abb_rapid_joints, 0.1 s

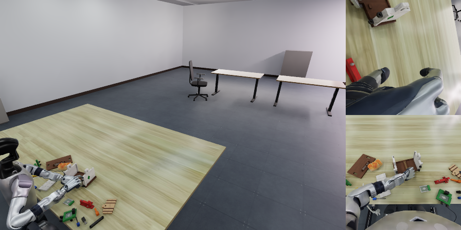R joints 39 -45 -20 -40 -35 6 -15, 242 -251 215, 73 29 -62, 68 -19 71, 42, tips -2 69 136, 0 125 134, -11 81 86, -26 81 86, -39 85 77. L joints -36 27 -70 15 93 -1 -4, 303 -8 13, 49 13 -86, 26 -97 1, 41, tips 0 70 136, 0 126 135, 12 82 88, 27 82 88, 40 86 79. Camera -206 -1270 1109, 76 50 -41, 55 -84 0
T_ROB_R: MoveAbsJ [38.6,-45.2,-20.2,-40.0,-34.8,5.8,-15.2], vmax, fine, tool0;
T_ROB_R: g_MoveTo 42.0;
T_ROB_R: Set_thumb [-2.1,68.7,136.1];
T_ROB_R: Set_index [0.1,124.6,133.7];
T_ROB_R: Set_middle [-11.5,80.7,86.5];
T_ROB_R: Set_ring [-26.4,81.3,85.7];
T_ROB_R: Set_little [-39.3,84.9,76.8];
T_ROB_L: MoveAbsJ [-36.3,26.7,-69.9,15.2,93.0,-0.7,-4.3], vmax, fine, tool0;
T_ROB_L: g_MoveTo 41.0;
T_ROB_L: Set_thumb [-0.4,69.9,135.7];
T_ROB_L: Set_index [-0.3,125.8,135.0];
T_ROB_L: Set_middle [11.7,81.7,87.9];
T_ROB_L: Set_ring [26.8,82.0,88.1];
T_ROB_L: Set_little [40.1,85.5,79.3];

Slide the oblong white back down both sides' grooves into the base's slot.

T_ROB_R: g_MoveTo 46.5;
T_ROB_R: Set_thumb [-2.1,68.8,136.1];
T_ROB_R: Set_index [0.0,124.4,133.7];
T_ROB_L: MoveAbsJ [-35.3,27.3,-70.5,12.6,93.4,-0.3,-5.7], vmax, fine, tool0;
T_ROB_L: g_MoveTo 0.0;
